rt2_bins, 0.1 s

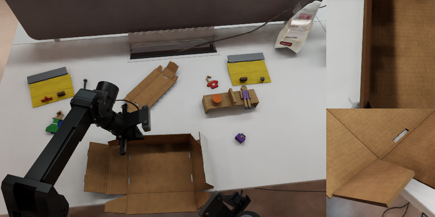R 233 -130 27, 59 42 -69, 64 -76 10, 82. L 457 59 57, -9 -60 -79, -100 3 9, 2. Camera 155 7 756, 50 -3 -87, -8 -100 0

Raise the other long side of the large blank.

0 131 128 129 133 130 117 11 128 128 128 128 128 128 255
